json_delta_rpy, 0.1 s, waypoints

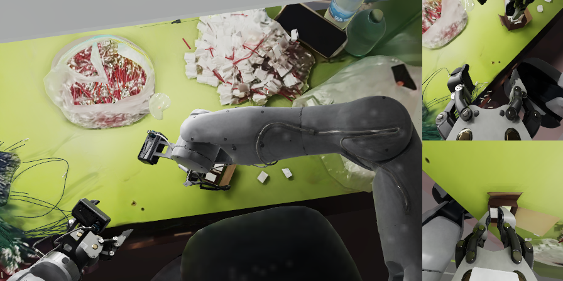R 320 36 46, -10 6 -99, 84 -53 -11, 14. L 244 235 100, 52 -56 -64, -74 -68 0, 82. Camera 187 32 1277, 15 -3 -99, -19 -98 0

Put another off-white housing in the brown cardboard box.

{"right": {"position": {"x": 0.1, "y": 0.1, "z": -0.7}, "rotation": {"roll": -0.1, "pitch": -0.1, "yaw": 0.1}, "grip": 0.00}, "left": {"position": {"x": -0.1, "y": -0.2, "z": 0.1}, "rotation": {"roll": 0.0, "pitch": 0.1, "yaw": 0.1}}}
